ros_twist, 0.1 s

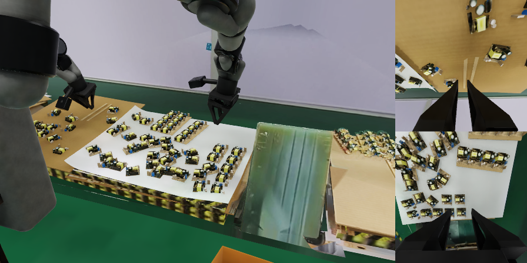R 463 -307 115, 3 17 -98, 100 -10 1, 42. L 534 212 55, 34 -4 -94, 10 100 0, 18. Camera -343 -499 522, 83 27 -48, 31 -95 0

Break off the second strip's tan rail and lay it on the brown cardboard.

right_twist: {linear: {x: 0.000, y: 0.000, z: 0.000}, angular: {x: 0.00, y: 0.00, z: 0.00}}
right_gripper: {position: 0.044}
left_twist: {linear: {x: -0.022, y: -0.017, z: 0.040}, angular: {x: 0.00, y: 0.00, z: 0.00}}
left_gripper: {position: 0.019}
